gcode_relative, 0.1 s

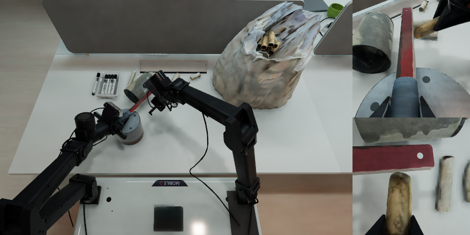R 374 37 116, 45 25 -86, 72 -68 18, 22. L 281 184 132, 73 -55 -42, -61 -79 -4, 26. Camera -158 -18 879, 51 -1 -86, 0 -100 1

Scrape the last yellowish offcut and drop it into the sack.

T1 G91 G1 X-4.2 Y10.7 Z3.6 A-0.7 B0.8 C2.9 S0.0
T2 G91 G1 X0.0 Y0.0 Z0.0 A0.0 B0.0 C0.0 S0.0
